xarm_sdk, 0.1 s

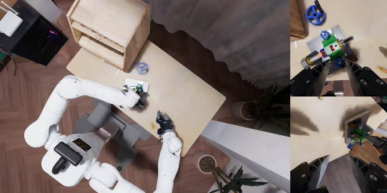R 451 -280 165, 51 53 -68, -18 84 52, 52. L 434 -61 131, 14 0 -99, -9 -100 -1, 38. Camera 429 -148 1280, 4 3 -100, 58 -81 0
right.set_servo_cartesian([451.2, -280.2, 164.8, 142.9, 31.2, 170.6])
right.set_gripper_position(511)
left.set_servo_cartesian([433.8, -60.5, 130.8, -179.5, -8.2, -5.2])
left.set_gripper_position(373)

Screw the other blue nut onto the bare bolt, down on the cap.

right.set_servo_cartesian([451.1, -280.0, 164.8, 142.9, 31.2, 170.7])
right.set_gripper_position(501)
left.set_servo_cartesian([434.4, -62.6, 132.8, -179.9, -8.3, -5.2])
left.set_gripper_position(384)
